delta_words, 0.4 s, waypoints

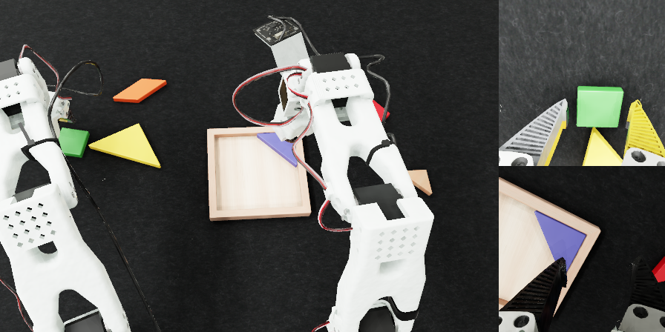R 83 492 286, -4 99 15, 85 -5 53, 41. L -216 514 278, -2 100 4, 15 -4 99, 39. Camera 540, 3 90 43, 100 -3 0

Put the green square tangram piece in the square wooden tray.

R right 65 up 3 near 8 tipnear 4 cw 39 tipleft 3 close 2 L right 0 tipaway 0 close 1
